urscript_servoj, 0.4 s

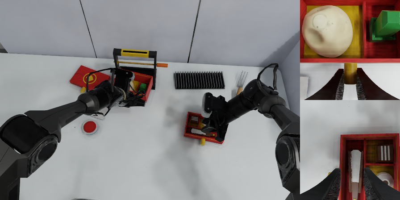R joints -1 113 -72 31 60 -98, 353 -208 70, -6 47 -88, 98 -15 -14, 28. L joints -31 125 -86 17 29 -28, 458 68 50, 45 -12 -88, -24 -97 1, 14. Camera 11 -37 827, 50 2 -87, 5 -100 0
servoj([-0.0130, 1.9796, -1.2632, 0.5467, 1.0527, -1.7169]) # right
rq_move(183) # right
servoj([-0.5441, 2.1790, -1.4986, 0.2977, 0.5013, -0.4944]) # left
rq_move(220) # left

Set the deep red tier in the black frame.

rq_move(186) # right
servoj([-0.5541, 2.2228, -1.5863, 0.3197, 0.5418, -0.5510]) # left
rq_move(255) # left
